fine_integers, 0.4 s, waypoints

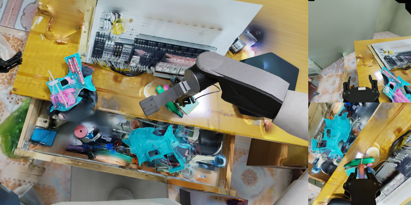R 367 -175 154, 8 4 -100, 91 41 9, 29. L 469 317 239, 79 -24 -57, -30 -95 -1, 70. Camera 153 0 966, 23 -12 -97, -3 -99 12
36741,-17451,15415,16773,25982,1166,2943,46874,31679,23920,26434,-4114,13831,7040

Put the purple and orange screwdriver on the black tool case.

36744,-17361,14098,16756,26024,1155,2954,46874,31679,23920,26434,-4114,13831,7040
